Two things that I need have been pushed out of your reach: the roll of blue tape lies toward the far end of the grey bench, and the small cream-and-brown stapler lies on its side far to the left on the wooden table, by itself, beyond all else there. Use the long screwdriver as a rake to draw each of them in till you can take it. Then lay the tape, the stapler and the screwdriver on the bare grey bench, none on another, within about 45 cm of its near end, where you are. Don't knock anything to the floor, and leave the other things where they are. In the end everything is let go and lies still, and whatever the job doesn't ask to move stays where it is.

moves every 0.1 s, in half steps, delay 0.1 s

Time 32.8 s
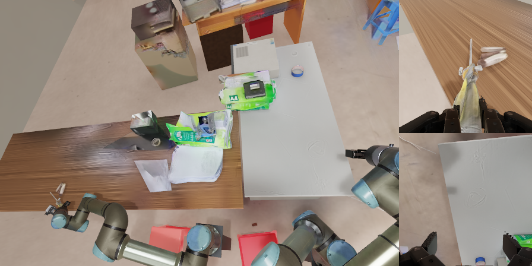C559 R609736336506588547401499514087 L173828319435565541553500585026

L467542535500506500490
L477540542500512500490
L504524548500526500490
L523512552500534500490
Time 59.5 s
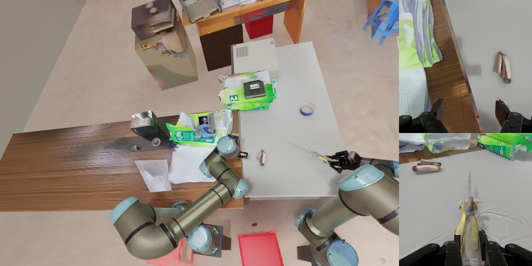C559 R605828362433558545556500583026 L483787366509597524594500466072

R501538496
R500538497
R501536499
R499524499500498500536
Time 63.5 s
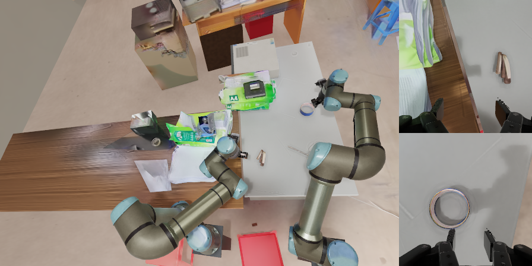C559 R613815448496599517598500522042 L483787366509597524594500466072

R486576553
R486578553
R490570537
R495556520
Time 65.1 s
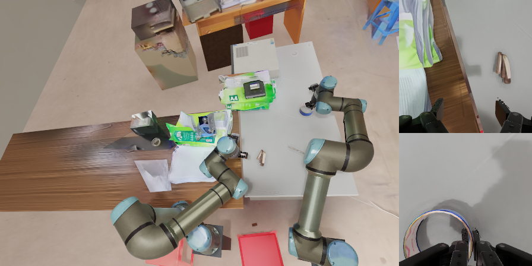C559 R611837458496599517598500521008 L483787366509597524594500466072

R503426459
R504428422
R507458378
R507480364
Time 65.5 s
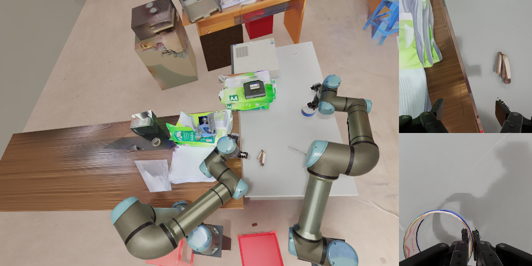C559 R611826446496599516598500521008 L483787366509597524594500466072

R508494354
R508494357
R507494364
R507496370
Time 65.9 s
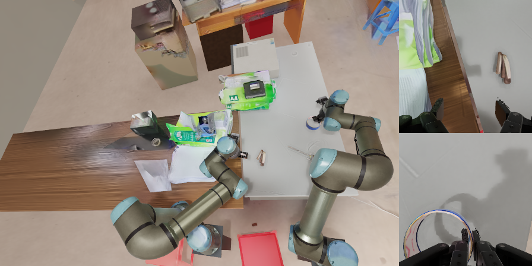C559 R612827419496599516598500521008 L483787366509597524594500466072

R505504401
R506514429
R503526467
R502534483
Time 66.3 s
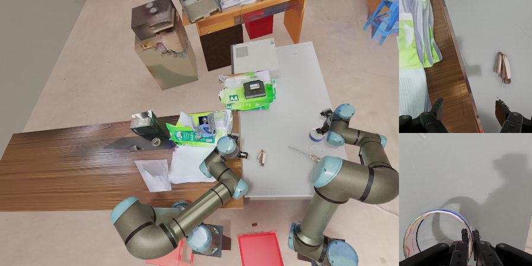C559 R613829403496599517598500521008 L483787366509597524594500466072

R501538499
R501542499
R500526500500500500532
R500512500500500500532
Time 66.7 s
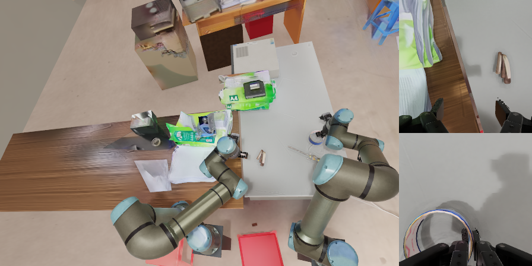C559 R613836403496599517598500521008 L483787366509597524594500466072

R500500500500500500532
R500500500500500500522
R500498500500500500510
hold
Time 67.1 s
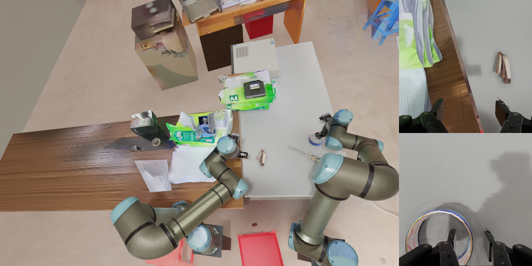C559 R613837403496599517598500521040 L483787366509597524594500466072

hold
R501472501
R501444501
R498400493
R495380485
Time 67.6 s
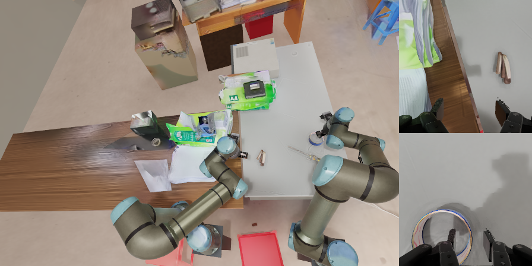C559 R612829403496599516598500521040 L483787366509597524594500466072

R483378454
R475390430
R466402405
R464406401
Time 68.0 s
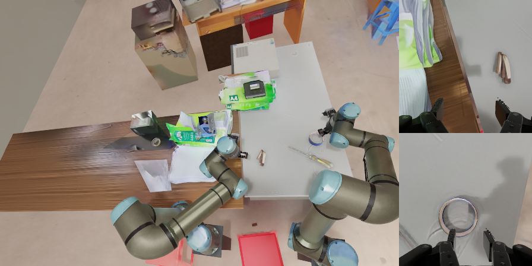C559 R608807392496599517598500521040 L483787366509597524594500466072

R463410399
R463410399
R463410399
R461412398
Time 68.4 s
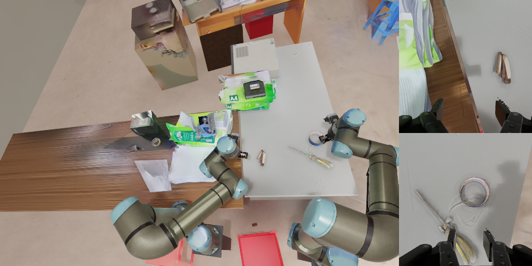C559 R601791373496599517598500521040 L483787366509597524594500466072

R464416404
R467420409
R475438430
R480454448
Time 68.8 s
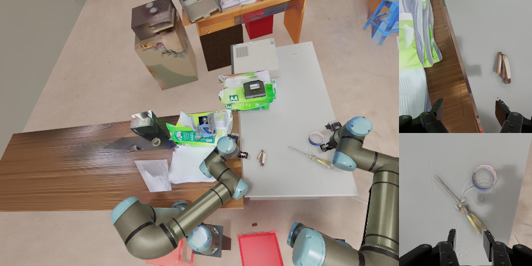C559 R595777356497599517598500521040 L483787366509597524594500466072

R491478475
R495490490
hold
hold
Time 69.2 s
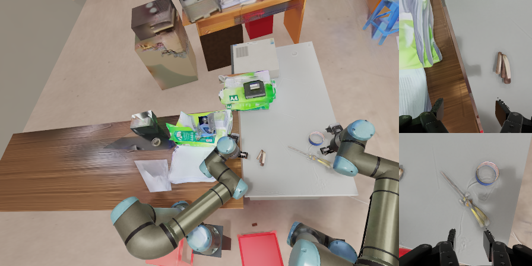C559 R594774353497599517598500521040 L483787366509597524594500466072

hold
hold
hold
hold
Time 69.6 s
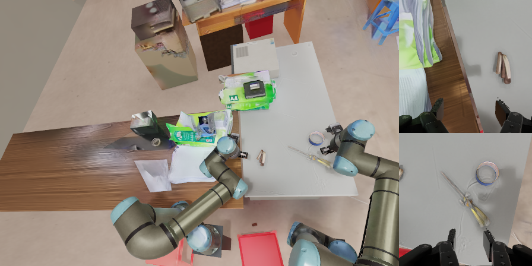C559 R594774353496599517598500521040 L483787366509597524594500466072

hold
hold
hold
hold
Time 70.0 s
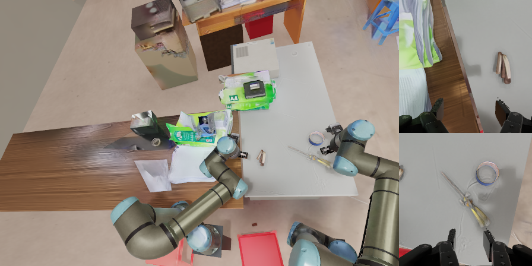C559 R594774353496599517598500521040 L483787366509597524594500466072

hold
hold
hold
hold
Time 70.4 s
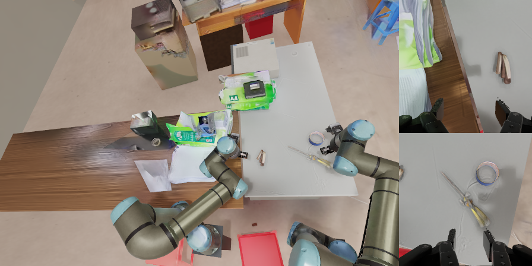C559 R594774353496599517598500521040 L483787366509597524594500466072

done
